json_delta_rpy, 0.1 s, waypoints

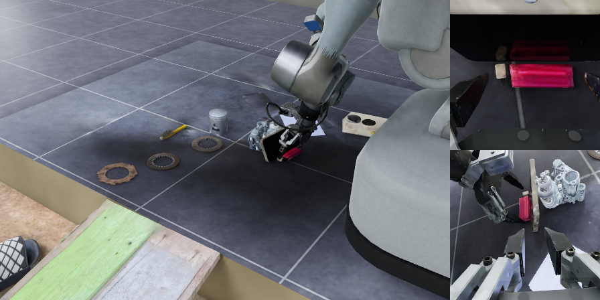R 347 -197 130, -11 74 -66, 94 -14 -32, 24. L 311 -62 15, 34 -5 -94, -15 -99 0, 100. Camera -247 1051 734, 50 -71 -50, -82 -58 0

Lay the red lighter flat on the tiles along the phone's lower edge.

{"right": {"position": {"x": 0.3, "y": 0.2, "z": 0.2}, "rotation": {"roll": -0.8, "pitch": -0.1, "yaw": -0.2}, "grip": 0.24}, "left": {"position": {"x": -3.6, "y": 2.4, "z": 9.5}, "rotation": {"roll": 0.1, "pitch": 0.3, "yaw": 0.2}, "grip": 1.00}}
